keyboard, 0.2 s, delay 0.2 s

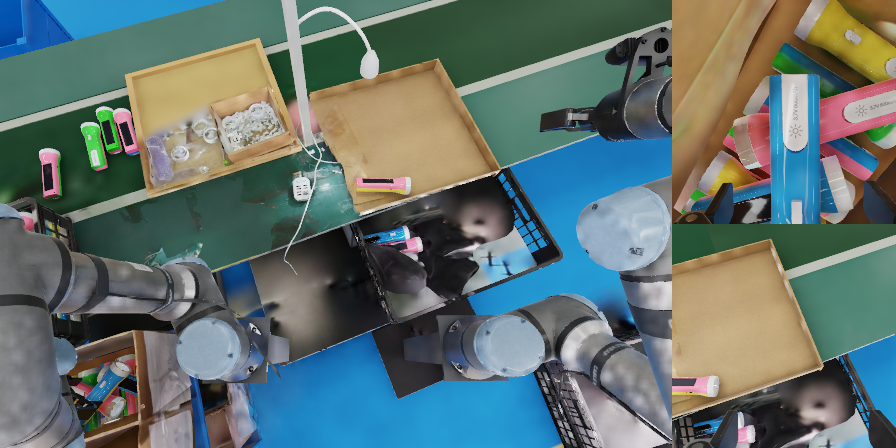R 410 512 379, 0 87 49, 100 1 -1, 88. L -644 963 -102, 7 99 -8, -80 11 59, 88. Camera 954, -1 94 35, 100 1 0

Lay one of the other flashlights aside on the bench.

L> d1 f6 x34
